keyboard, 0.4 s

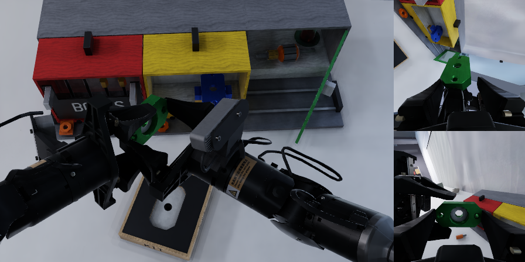R -59 482 276, -84 5 55, 54 23 81, 84. L -64 470 258, 69 32 65, 11 -93 35, 62. Camera 755, 0 88 48, 100 0 0

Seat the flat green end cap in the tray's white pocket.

R> a17 f9 s5 k3 q1 l8 x7 L> a15 r1 s8 j1 x1
